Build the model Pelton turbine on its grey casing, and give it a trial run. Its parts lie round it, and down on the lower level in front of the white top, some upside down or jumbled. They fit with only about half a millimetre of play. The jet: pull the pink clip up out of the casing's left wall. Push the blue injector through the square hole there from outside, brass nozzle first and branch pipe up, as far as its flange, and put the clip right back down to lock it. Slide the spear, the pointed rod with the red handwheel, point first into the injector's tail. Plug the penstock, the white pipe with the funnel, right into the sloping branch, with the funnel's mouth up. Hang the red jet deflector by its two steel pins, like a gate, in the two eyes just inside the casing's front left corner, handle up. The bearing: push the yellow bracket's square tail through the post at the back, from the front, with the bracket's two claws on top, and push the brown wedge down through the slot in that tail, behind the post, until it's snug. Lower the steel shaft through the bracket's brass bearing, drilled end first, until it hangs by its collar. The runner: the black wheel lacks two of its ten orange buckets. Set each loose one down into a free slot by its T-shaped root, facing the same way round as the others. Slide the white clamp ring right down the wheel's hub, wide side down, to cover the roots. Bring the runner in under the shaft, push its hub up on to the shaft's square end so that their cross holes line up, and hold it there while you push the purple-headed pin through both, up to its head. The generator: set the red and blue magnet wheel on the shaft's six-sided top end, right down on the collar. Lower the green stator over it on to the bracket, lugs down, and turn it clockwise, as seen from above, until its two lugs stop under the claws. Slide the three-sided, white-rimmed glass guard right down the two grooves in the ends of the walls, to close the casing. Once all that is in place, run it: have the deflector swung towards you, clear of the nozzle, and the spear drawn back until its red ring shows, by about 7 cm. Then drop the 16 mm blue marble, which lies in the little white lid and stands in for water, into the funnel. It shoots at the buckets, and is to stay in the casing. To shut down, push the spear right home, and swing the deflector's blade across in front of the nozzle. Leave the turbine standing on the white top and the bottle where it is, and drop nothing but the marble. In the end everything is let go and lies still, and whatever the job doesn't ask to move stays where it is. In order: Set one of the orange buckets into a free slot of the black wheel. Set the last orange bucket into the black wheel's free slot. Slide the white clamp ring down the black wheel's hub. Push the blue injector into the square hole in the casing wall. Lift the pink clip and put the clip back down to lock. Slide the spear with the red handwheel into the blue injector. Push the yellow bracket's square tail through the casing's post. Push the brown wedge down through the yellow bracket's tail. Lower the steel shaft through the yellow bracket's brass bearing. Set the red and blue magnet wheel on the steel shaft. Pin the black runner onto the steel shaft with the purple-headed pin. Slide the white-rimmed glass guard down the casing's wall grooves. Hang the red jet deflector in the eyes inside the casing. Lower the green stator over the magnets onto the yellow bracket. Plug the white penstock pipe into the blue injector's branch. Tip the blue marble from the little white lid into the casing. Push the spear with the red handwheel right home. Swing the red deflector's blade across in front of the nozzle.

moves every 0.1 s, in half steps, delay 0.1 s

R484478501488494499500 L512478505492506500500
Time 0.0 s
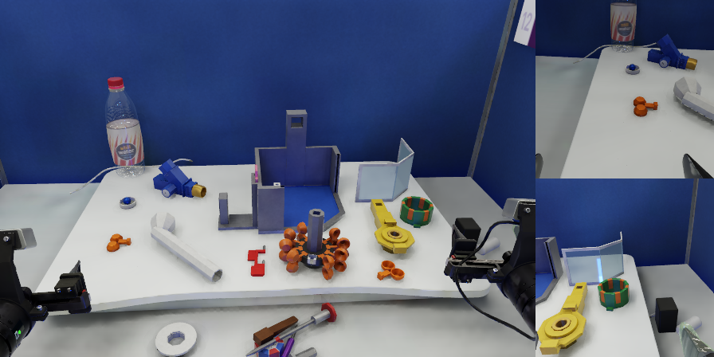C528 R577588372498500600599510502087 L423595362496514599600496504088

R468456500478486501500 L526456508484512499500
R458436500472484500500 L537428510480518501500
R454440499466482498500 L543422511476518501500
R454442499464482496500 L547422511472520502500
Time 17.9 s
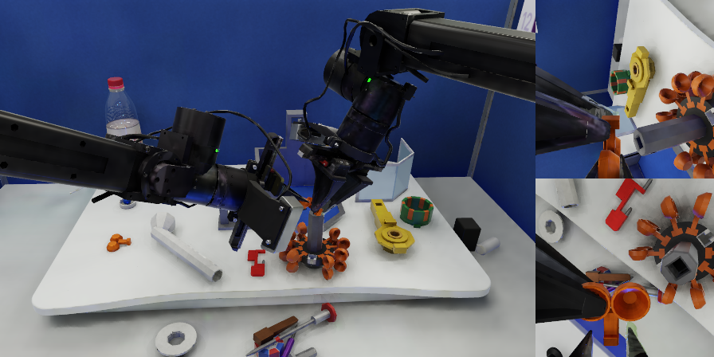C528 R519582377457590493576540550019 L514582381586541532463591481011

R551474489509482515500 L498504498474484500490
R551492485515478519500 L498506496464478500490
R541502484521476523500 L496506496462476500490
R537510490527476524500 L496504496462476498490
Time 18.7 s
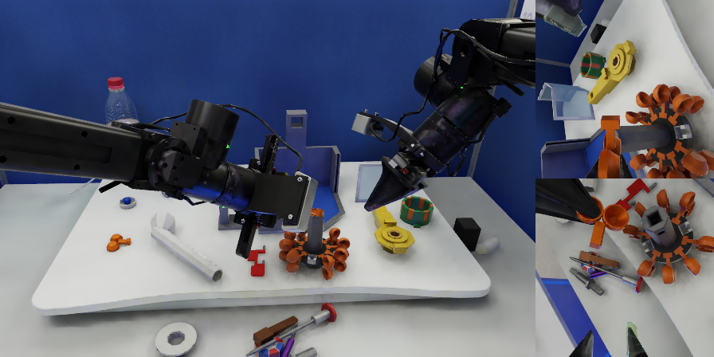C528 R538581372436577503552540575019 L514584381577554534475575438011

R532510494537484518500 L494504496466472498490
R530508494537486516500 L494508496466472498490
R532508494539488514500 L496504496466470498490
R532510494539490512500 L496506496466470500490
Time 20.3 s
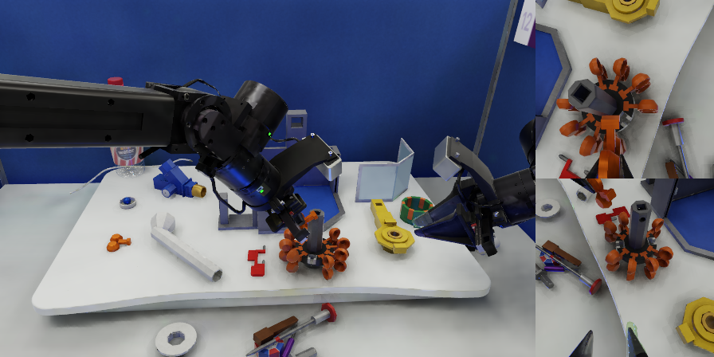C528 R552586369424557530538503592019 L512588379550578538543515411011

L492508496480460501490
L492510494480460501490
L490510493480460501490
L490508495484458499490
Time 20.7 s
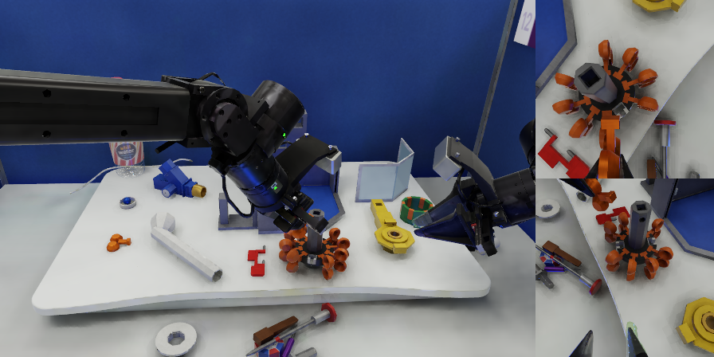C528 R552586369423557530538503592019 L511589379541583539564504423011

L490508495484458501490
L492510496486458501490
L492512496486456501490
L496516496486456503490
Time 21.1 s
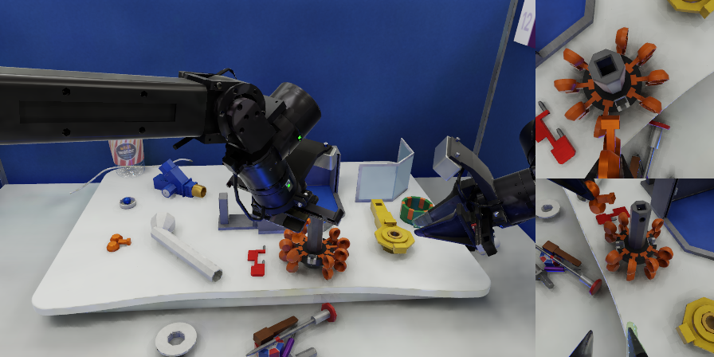C528 R552586369423557530539503592019 L511591378532586540581497442011

L498518498486458505490
L504528500481462509490
L510536503477464513490
L510538501477474515490
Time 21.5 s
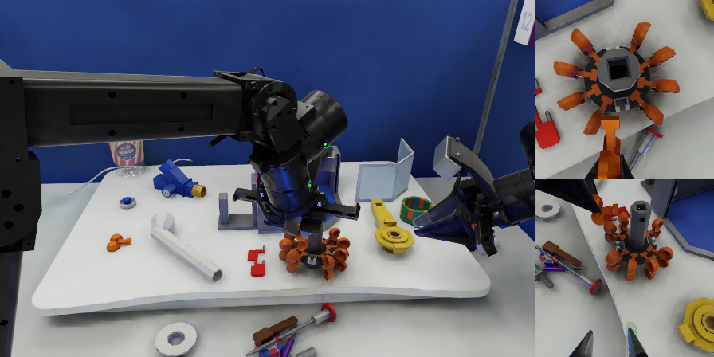C528 R552586369423557530539503592019 L513595379521591537593494464011

L504532498481484513490
L502524498485490511490
L502520498487492509490
L496514496492494508490
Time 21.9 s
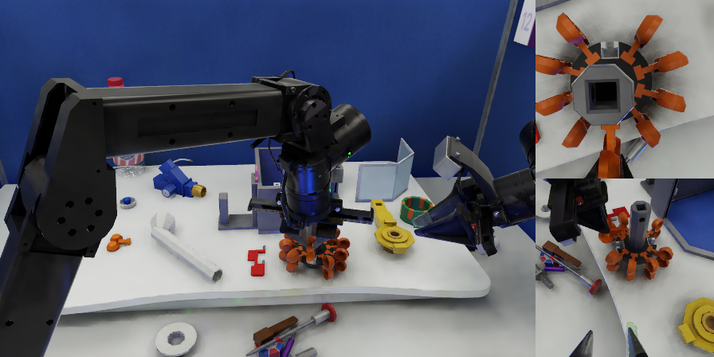C528 R552586369423557530539503592019 L517601380511595528597496475011

L492510494494496506490
L494510496
L494516498
L496518498
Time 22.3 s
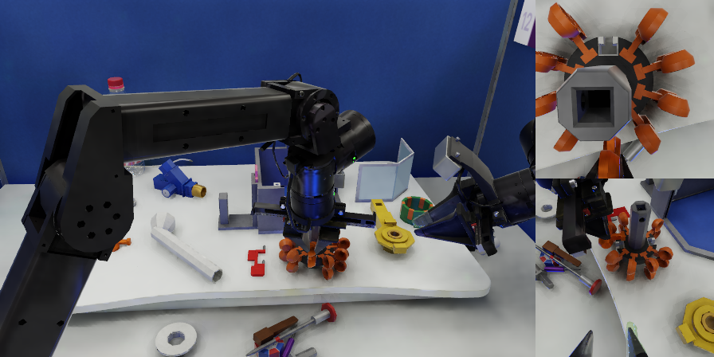C528 R552586369423557530539503592019 L517603380510596526597497476011

L496518500498498504490
L496512500
L494506498
L494500500
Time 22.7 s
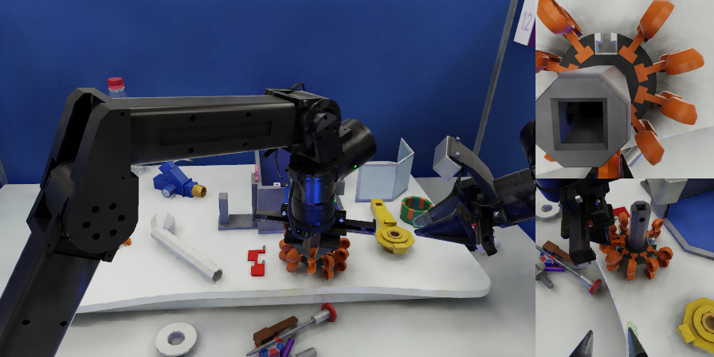C528 R552586369423557530539503592019 L517606380509596525597497477011

L494500500
L494500500
L494500500
L494498498
L494500498
L496500500
hold
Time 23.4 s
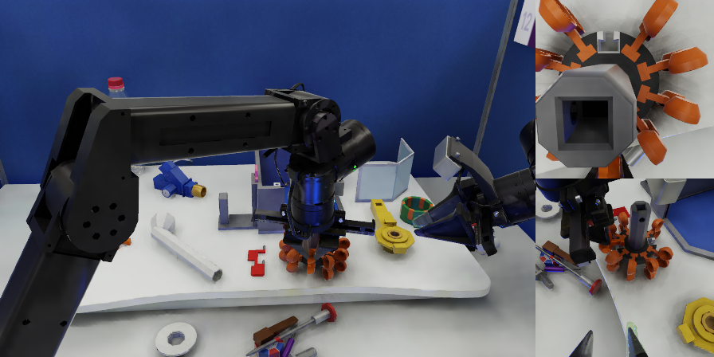C528 R552586369423557530539503592019 L516606380508597525597498477011

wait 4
L500502500
L500506500
L502506500
L504504502
L504504502
L502504500
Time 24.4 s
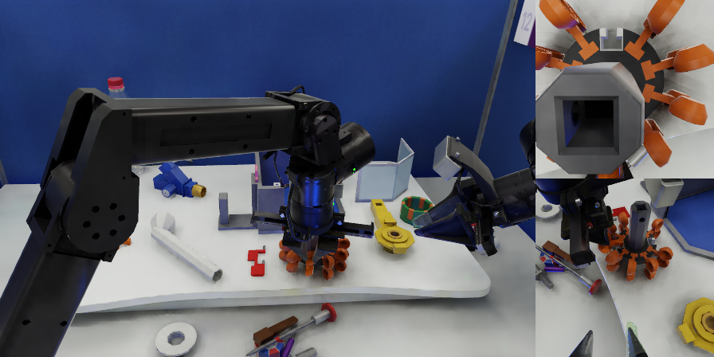C528 R552586369423557530539503592019 L516607379507597525597499477011

L502504500
L502502500
L502500500
L502502500
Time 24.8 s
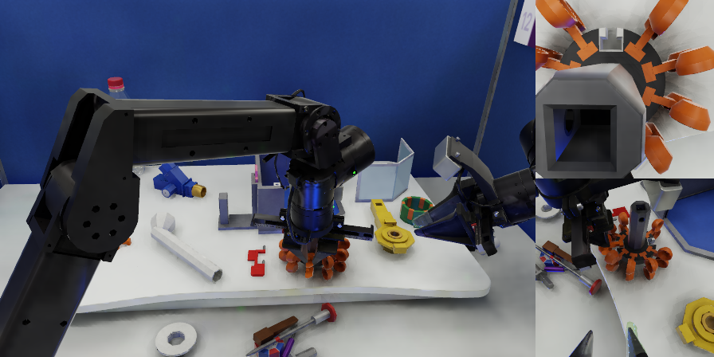C528 R552586369423557530539503592019 L516608379507597525597499477011

L502504500
L502504500
L502504500
L502504500
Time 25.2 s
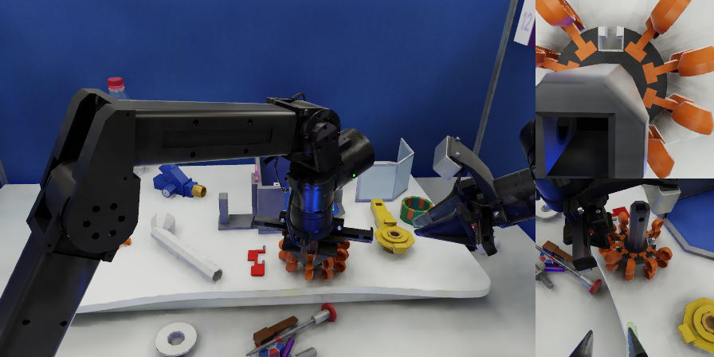C528 R552586369423557530539503592019 L516609379507597525597499477011

hold
L502502500498500500490
hold
hold
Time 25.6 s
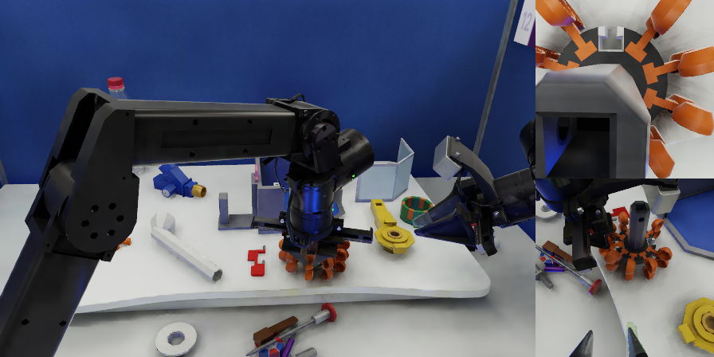C528 R552586369423557530539503592019 L516609379507597525597499477011

L502504500
L504504500
hold
hold
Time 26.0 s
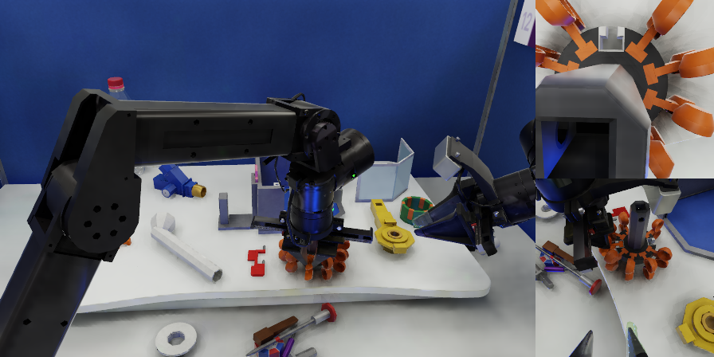C528 R552586369423557530539503592019 L516609379507597524597499477011

hold
hold
L496500502500516500490
L488500503500530500490
L486500505500540500490
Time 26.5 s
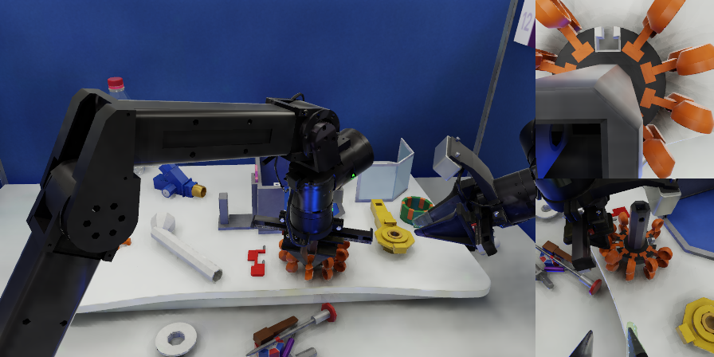C528 R552586369423557530539503592019 L516609380508597524596499472011

L484498505500542502490
L482500507502542502490
L479500509502542502490
L481500511502542504490
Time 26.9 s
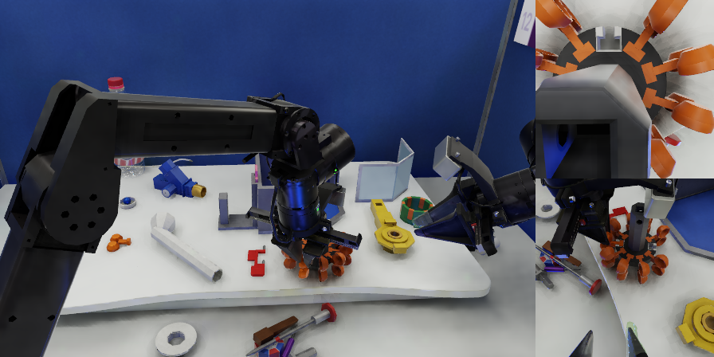C528 R552586369423557530539503592019 L514609381516597520584497446011

L481500513502542504490
L481500513502544504490
L481498515504542502490
L481500515504542504490
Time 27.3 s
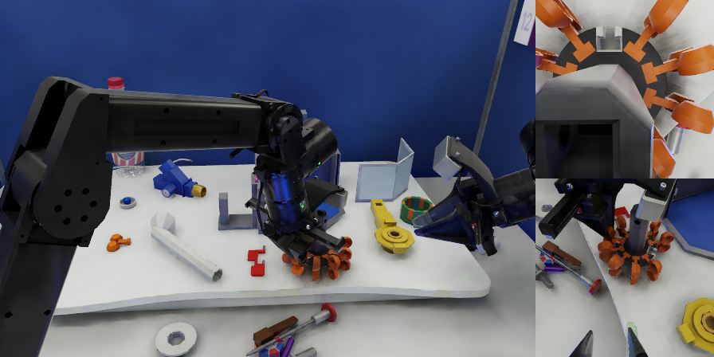C528 R552586369423557530539503592019 L512609383520597516570497428011

L483500515504542504490
L485498515502542504490
L487498513502542502490
L492500508500528502490
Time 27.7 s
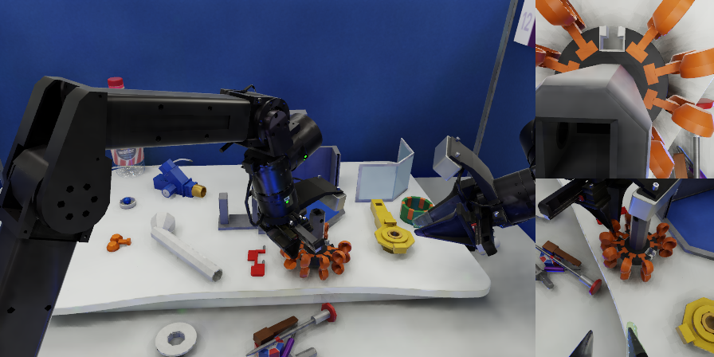C528 R552586369423557530538503592019 L509609386523597511547499412011

L494500508500528502490
L496498508500534502490
L496500506500528500490
L496500502500514500490
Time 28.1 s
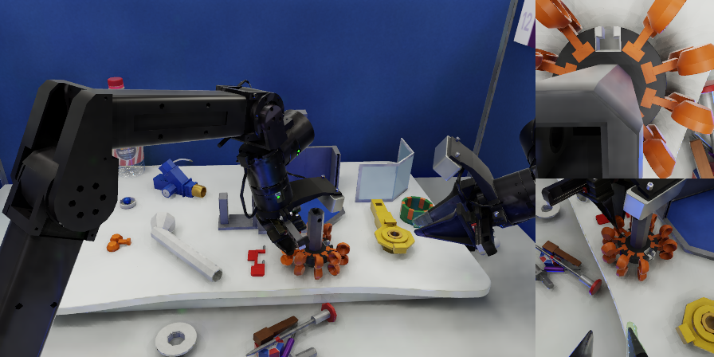C528 R552586369423557530538503592019 L509609388524597507534499406011

L498498498500506500490
hold
hold
R478496503486500505510 L500500498500500500516
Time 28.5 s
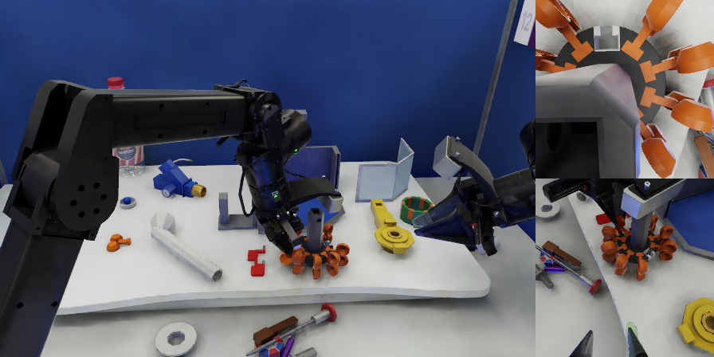C528 R552586369423557530539503592019 L509609388524597507530499405011

R456492505469500510510 L500500500500500500516
R444492505461504512506 L492474498500500500512
R446494505457506509500 L484448497
R451494507462508506500 L458448503502502506500
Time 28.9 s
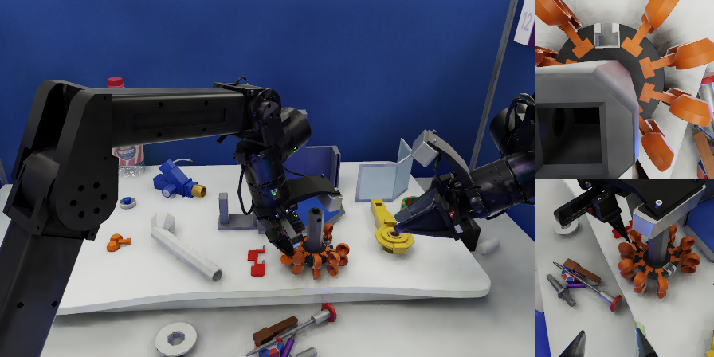C528 R543584369419556519536521591029 L508607388523597506530499405026

R457496507464508504500 L437458508505506512500
R466498506470508502500 L433472510505506514500
R470498506472508500500 L431484514505508516500
R468498506472508498500 L429490516505510518500
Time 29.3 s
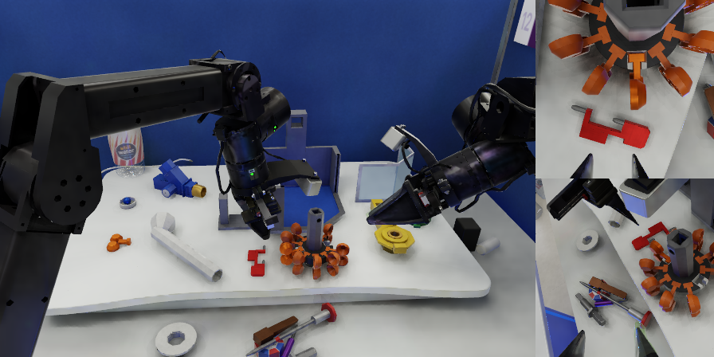C528 R535582370418556509537542583029 L497601390517598507528502404026

R466498506472508498500 L423494517505510520500
R466498506472508498500 L421494517503510520500
R466498506472508498500 L421494515501510520500
R466498506472510498500 L423494515501510520500
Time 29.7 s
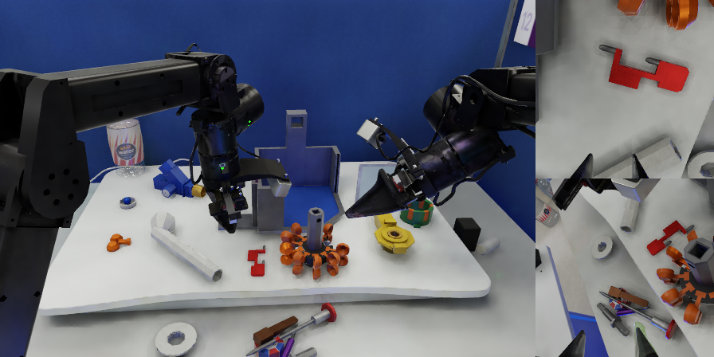C528 R528581371417556501539556573029 L483600393505600508522506403026

R466498506472510496500 L423494517499510520500
R465496508472510494500 L423492517499510520500
R465496508474510494500 L423496517497510520500
R466498506472512494500 L423500515493512520500
